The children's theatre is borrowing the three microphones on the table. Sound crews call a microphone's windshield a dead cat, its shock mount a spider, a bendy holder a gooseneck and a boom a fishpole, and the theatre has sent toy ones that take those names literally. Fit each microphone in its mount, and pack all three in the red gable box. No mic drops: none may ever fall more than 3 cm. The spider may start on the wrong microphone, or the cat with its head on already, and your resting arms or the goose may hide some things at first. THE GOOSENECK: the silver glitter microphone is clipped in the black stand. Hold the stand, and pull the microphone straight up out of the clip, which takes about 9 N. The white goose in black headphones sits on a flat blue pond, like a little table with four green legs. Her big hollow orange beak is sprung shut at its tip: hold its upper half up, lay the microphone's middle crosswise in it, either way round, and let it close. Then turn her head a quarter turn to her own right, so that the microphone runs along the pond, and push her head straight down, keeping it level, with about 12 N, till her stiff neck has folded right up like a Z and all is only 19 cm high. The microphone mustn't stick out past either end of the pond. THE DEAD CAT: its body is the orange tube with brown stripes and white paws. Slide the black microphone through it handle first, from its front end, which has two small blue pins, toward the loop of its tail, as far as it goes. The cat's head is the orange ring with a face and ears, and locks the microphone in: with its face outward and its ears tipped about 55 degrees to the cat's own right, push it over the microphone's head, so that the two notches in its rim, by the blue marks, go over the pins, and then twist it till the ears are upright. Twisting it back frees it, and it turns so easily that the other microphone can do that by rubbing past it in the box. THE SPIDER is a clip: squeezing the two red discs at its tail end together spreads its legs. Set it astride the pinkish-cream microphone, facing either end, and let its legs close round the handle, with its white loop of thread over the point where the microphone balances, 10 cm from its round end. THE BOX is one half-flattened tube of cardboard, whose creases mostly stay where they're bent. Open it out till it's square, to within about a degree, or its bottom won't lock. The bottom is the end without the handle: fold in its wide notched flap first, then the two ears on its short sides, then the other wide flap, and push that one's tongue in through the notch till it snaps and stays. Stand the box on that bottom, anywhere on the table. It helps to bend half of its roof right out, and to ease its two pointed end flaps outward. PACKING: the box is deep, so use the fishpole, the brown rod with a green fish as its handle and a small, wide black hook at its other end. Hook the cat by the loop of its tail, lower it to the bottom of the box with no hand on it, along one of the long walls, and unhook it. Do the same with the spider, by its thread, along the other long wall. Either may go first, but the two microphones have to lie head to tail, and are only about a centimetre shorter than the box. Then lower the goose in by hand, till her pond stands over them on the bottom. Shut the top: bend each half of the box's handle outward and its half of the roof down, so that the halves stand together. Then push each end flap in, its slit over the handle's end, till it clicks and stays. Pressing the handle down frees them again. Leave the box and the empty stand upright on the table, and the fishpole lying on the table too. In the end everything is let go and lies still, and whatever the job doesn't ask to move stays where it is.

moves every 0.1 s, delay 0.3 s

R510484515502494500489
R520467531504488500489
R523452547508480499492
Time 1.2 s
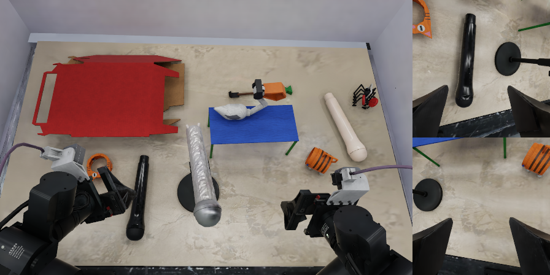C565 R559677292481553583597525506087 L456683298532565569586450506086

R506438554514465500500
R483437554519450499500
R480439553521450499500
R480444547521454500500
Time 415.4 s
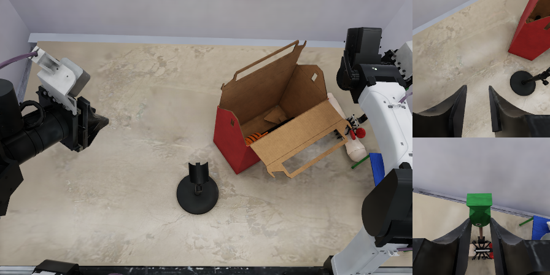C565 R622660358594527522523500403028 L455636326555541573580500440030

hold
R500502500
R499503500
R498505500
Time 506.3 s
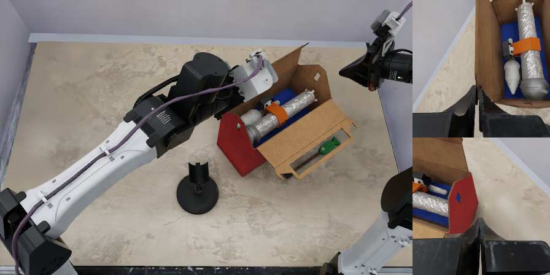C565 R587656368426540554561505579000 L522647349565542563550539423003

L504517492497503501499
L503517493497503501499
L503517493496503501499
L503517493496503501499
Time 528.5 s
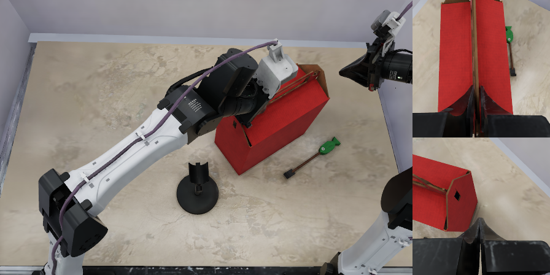C565 R587656368426540555561505579000 L539657342576550542549498413006

L501493507505500495496
L502493506504500495496
L503492505504500496496
L504491504504500497496
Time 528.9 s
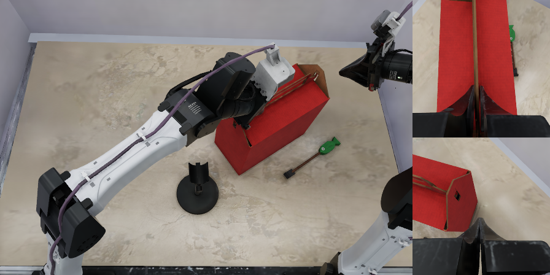C565 R587656368426540555561505579000 L539660343576549542550498413005

L503490504504500497496
L503490504504500497496
L503490504504500497496
L503490504504500497496
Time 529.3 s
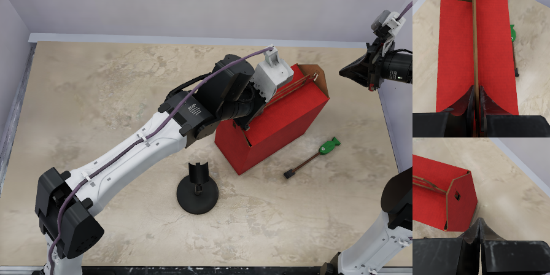C565 R587656368426540555561505579000 L539661343576549543550498413005

L503490504504500497496
L503490504503500497496
L503490504503500497496
L503491504503500497496
L503490504503500497496
L503490504503500497496
L503490504503500497496
L503490504503500497496
L503490504503500497496
L503491504503500497496
L503491504503500497496
L503491504503500497496
L503491504503500497496
L503491504503500497496
L503492503503500497496
L502493502502500498496
L501494502
L500495501
L500495500
L500496500
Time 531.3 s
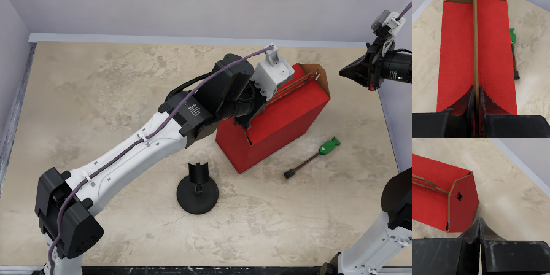C565 R587656368426540555561505579000 L540660344577547544550499413005

L500496501
L500496501501499499514
L500496500501500499510
L500496500500500499509
L495505496497499503500
L493511493495499505500
L492513492494499506500
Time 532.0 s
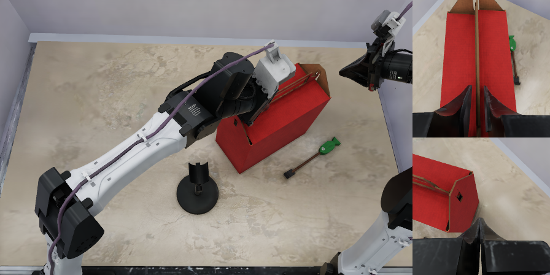C565 R587656368426540555561505579000 L542656346579541545550501413015

L495517493491499511500
L499521494489499516500
L502525496487499519500
L502539495484499522500
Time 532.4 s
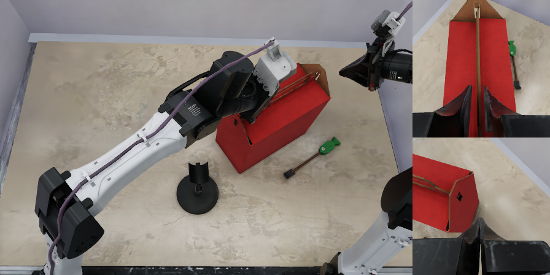C565 R587656368426540555561505579000 L542655346580539546550501413015

L495558491482498523500
L490565487483499522500
L485561483485499518500
L487546484489499514500
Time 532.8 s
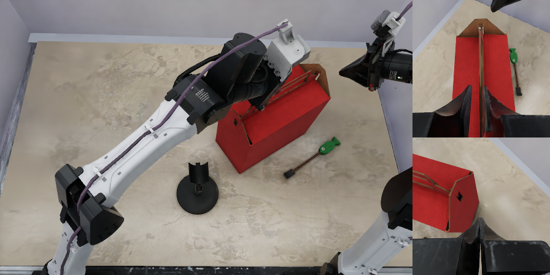C565 R587656368426540555561505579000 L547648351579540547550503414015

L489542485490499511500
L489532486492499509500
L489526485492499508500
L489521485492499508500
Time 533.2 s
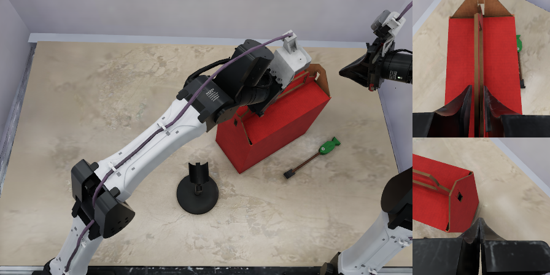C565 R587656368426540555561505579000 L546659351574550545551502414015

L489519485492499508500
L488518485492499509500
L488518485492499509500
L488518485492499509485
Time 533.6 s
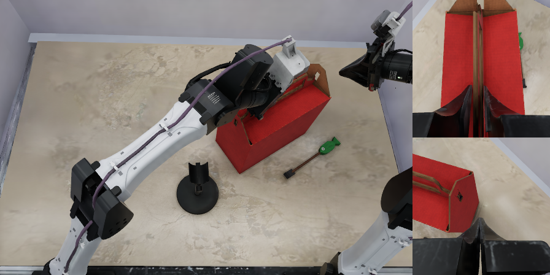C565 R587656368426540555561505579000 L546662351574550545551502414015

L488518485492499509485
L488518485492499508492
L488518487492499508500
L487518488493499508500
